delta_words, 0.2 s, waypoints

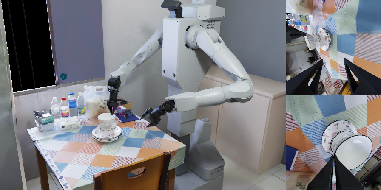R -208 751 1700, -9 98 -18, -52 -20 -83, 4. L 9 759 1570, -70 67 24, 64 74 -22, 59. Base. Camera 911, 0 34 94, 100 0 0

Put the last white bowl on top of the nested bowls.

R right 1 down 6 near 1 tipaway 0 close 4 L right 0 open 1
